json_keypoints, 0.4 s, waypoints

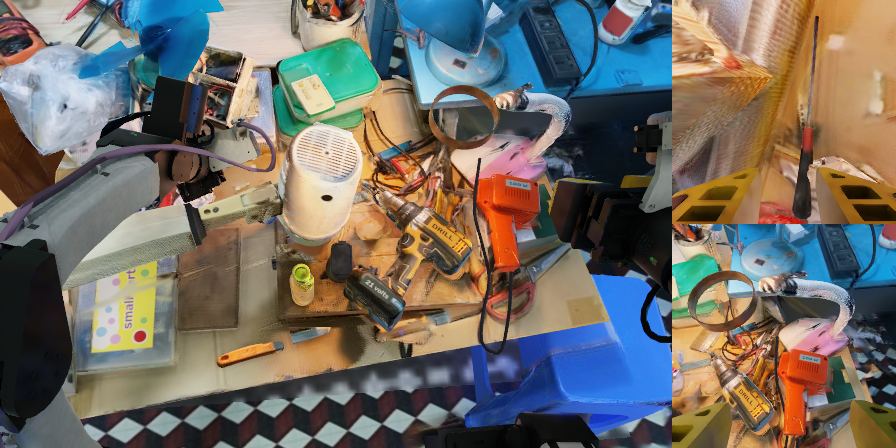R 251 -291 331, 81 0 -58, -1 -100 0, 59. L 462 159 62, 50 -5 -86, -82 -36 -45, 28. Camera 53 4 734, 40 -7 -92, -7 -100 4
{"right": {"points": [153.8, -290.7, 400.2, 251.7, -251.3, 330.8, 251.2, -330.5, 330.4]}, "left": {"points": [402.3, 165.2, 165.4, 442.9, 150.2, 51.0, 481.8, 167.1, 72.5]}}

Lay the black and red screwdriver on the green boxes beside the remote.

{"right": {"points": [153.8, -290.7, 400.2, 251.7, -250.7, 330.8, 251.2, -331.1, 330.4]}, "left": {"points": [417.7, 141.6, 130.6, 457.2, 145.8, 14.9, 495.7, 161.5, 38.5]}}
